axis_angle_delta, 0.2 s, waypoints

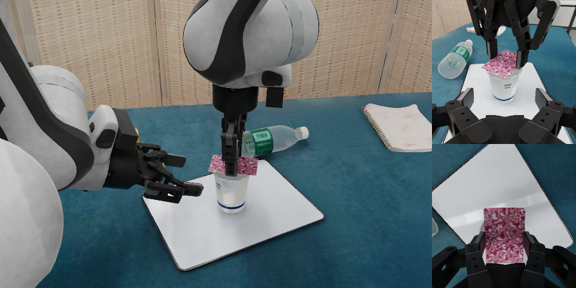R 439 -37 116, 0 0 -100, -97 26 0, 50. L 417 44 101, 26 -88 -40, -96 -29 0, 85. Camera -158 51 522, 85 -8 -53, -9 -100 0

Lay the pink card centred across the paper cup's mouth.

right position: 0.2 0.3 0.0; rotation: 0.28 -0.21 -0.94 0.1; gripper: 1.1
left position: 0.0 0.0 0.0; rotation: 0.60 -0.44 -0.67 0.4; gripper: 8.5
